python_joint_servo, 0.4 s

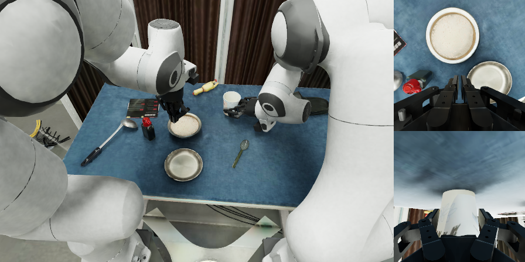R joints 19 32 -12 -129 126 129 -21, 583 -86 39, 56 66 -50, -76 64 1, 59. L joints 1 -12 -20 -154 -5 145 -25, 394 129 159, 3 1 -100, -56 -83 -3, 6. Camera -149 17 746, 64 4 -77, 6 -100 0
right.servo_j([0.324, 0.560, -0.215, -2.243, 2.193, 2.244, -0.372])
right.gripper.move(0.059)
left.servo_j([0.023, -0.202, -0.343, -2.691, -0.085, 2.528, -0.434])
left.gripper.move(0.006)

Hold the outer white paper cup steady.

left.servo_j([0.006, -0.019, -0.375, -2.498, -0.013, 2.481, -0.403])
left.gripper.move(0.002)
